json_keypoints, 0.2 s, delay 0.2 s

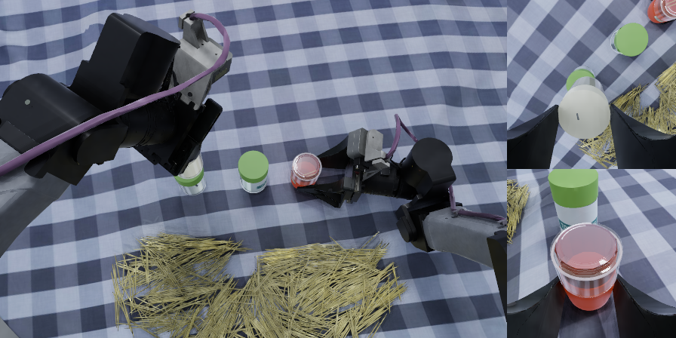R 416 -56 28, 9 99 -4, 100 -9 -1, 44. L 395 131 198, 45 -32 -83, -58 -81 -1, 49. Camera 155 12 757, 34 3 -94, 7 -100 -1
{"right": {"points": [405.0, -175.5, 32.7, 384.2, -53.1, 28.7, 448.3, -59.2, 27.7]}, "left": {"points": [340.4, 169.1, 298.5, 374.5, 102.9, 198.3, 414.7, 159.1, 198.7]}}

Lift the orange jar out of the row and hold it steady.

{"right": {"points": [405.0, -175.5, 32.8, 387.4, -53.4, 28.7, 445.1, -58.8, 27.9]}, "left": {"points": [345.8, 176.5, 273.0, 382.2, 111.8, 173.5, 419.3, 163.3, 173.9]}}
